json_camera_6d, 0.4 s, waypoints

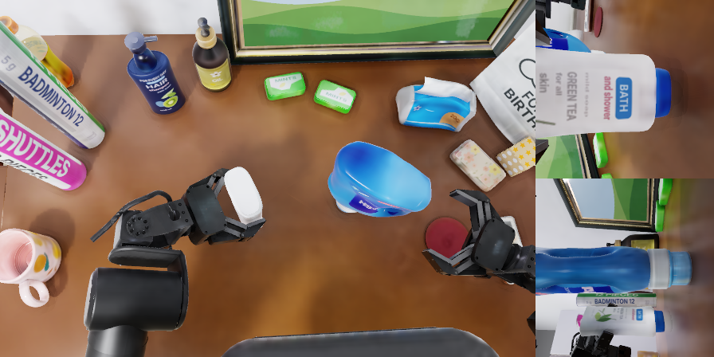R 275 64 668, -86 -49 12, -50 83 -23, 107. L -29 35 692, 78 -23 57, -43 -87 23, 83. Camera 827, 0 -26 -97
{"right": {"position": [0.275, 0.064, 0.668], "rotation": [-0.009, 0.260, 0.965, -0.503, 0.834, -0.229], "gripper": 0.107}, "left": {"position": [-0.029, 0.035, 0.692], "rotation": [-0.447, 0.429, 0.785, -0.429, -0.873, 0.232], "gripper": 0.083}}

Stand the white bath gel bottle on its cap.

{"right": {"position": [0.275, 0.064, 0.668], "rotation": [0.003, 0.255, 0.967, -0.504, 0.836, -0.219], "gripper": 0.107}, "left": {"position": [-0.030, 0.038, 0.700], "rotation": [-0.456, 0.422, 0.784, -0.427, -0.876, 0.223], "gripper": 0.042}}
